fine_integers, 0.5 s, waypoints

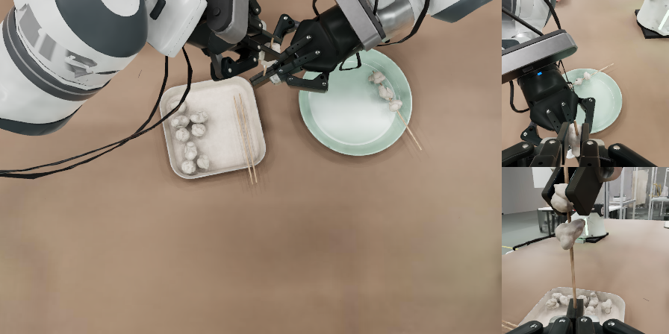R 274 -52 96, -47 86 -22, 88 48 0, 3. L 280 -57 202, -3 -71 -71, -100 5 0, 15. Camera 1 -1 858, 19 -5 -98, 0 -100 5
27444,-5239,9552,-9463,-15943,-7597,251,27975,-5655,20226,17123,-17929,7102,1471

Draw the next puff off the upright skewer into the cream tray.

27533,-5329,9711,-9478,-15922,-7618,8,27637,-4076,27098,17147,-18022,7139,426
